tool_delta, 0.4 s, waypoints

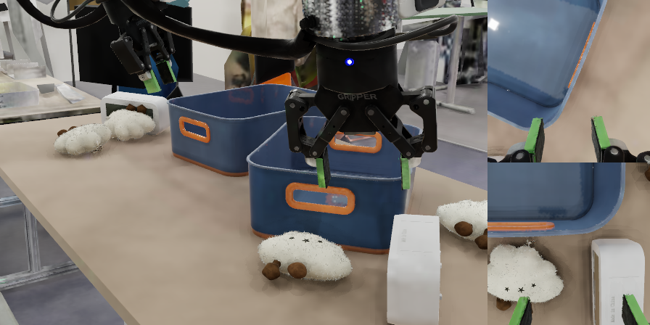R 126 216 619, 15 97 19, 96 -9 -28, 73. L -137 191 1053, 36 93 0, -40 15 -90, 41. Camera 327, 0 30 95, 100 -1 0

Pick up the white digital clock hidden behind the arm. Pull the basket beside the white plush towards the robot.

R463558489511474499501 L526500521479491545501
